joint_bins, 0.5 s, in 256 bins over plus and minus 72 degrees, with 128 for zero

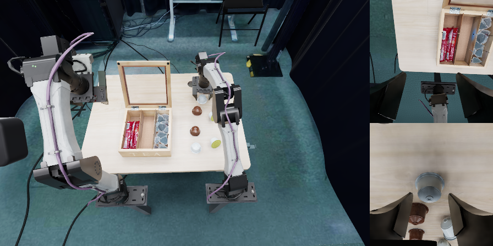R joints 10 143 127 -62 3 12, 492 -145 31, 21 -1 -98, -4 -100 1, 63. L joints 12 85 111 -88 4 9, 269 279 317, 47 2 -88, 3 -100 0, 87. Camera -143 -31 866, 50 -1 -87, -3 -100 0

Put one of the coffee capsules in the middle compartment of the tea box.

128 128 129 127 128 128 103 128 128 128 128 128 128 255
